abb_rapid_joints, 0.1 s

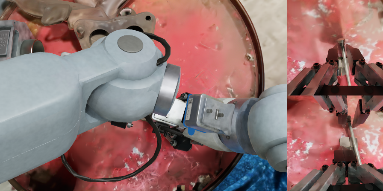R joints 1 86 -82 93 73 -25 24, 305 299 22, 20 67 -72, 98 -20 8, 0. L joints 163 16 -93 -120 -166 -42 -55, 330 341 28, 15 18 -97, 96 -25 10, 15. Camera 145 201 701, 29 16 -94, 4 -99 -15
T_ROB_R: MoveAbsJ [1.0,86.5,-82.1,93.4,72.8,-24.6,24.4], vmax, fine, tool0;
T_ROB_R: g_MoveTo 0.0;
T_ROB_L: MoveAbsJ [162.7,16.3,-93.4,-120.1,-166.2,-41.5,-54.9], vmax, fine, tool0;
T_ROB_L: g_MoveTo 14.7;

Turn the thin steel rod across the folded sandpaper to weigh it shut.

T_ROB_L: g_MoveTo 15.2;
